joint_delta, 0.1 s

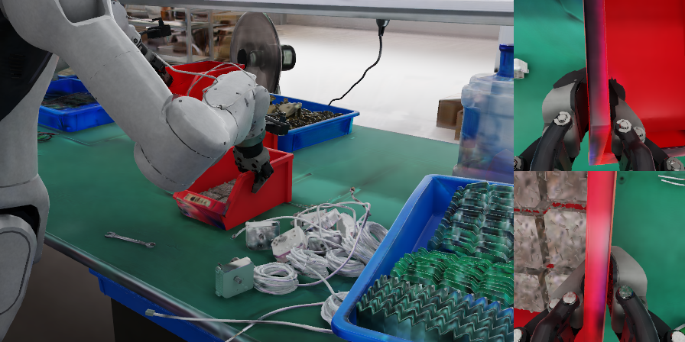R joints -72 -40 66 -107 -34 25 62, 431 -270 74, 44 17 -88, 9 -99 -15, 6. L joints 54 -76 -71 -101 69 24 -78, 563 172 234, 68 -12 -72, -3 -99 15, 8. Camera -477 -1029 525, 72 61 -33, 64 -77 0

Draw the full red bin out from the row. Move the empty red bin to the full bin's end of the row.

R477513515473509504492494 L481483544510505533511492
